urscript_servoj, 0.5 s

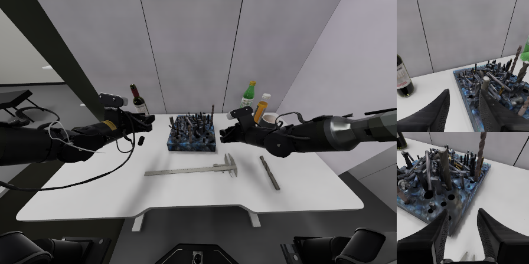R joints 28 92 -34 0 -20 -1, 356 -127 144, 74 40 -54, 46 -89 -1, 36. L joints -20 78 -27 1 -29 0, 358 180 214, 89 -32 -31, -34 -94 0, 36. Camera 17 -11 456, 73 0 -68, 0 -100 0
servoj([0.4812, 1.6131, -0.5879, -0.0051, -0.3467, -0.0182]) # right
rq_move(164) # right
servoj([-0.3531, 1.3665, -0.4696, 0.0124, -0.5122, 0.0006]) # left
rq_move(162) # left

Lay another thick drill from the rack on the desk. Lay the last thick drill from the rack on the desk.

servoj([0.5404, 1.8296, -0.7012, 0.0144, -0.6452, -0.0292]) # right
servoj([-0.4246, 1.6084, -0.4672, 0.0058, -0.8152, 0.0101]) # left
rq_move(163) # left
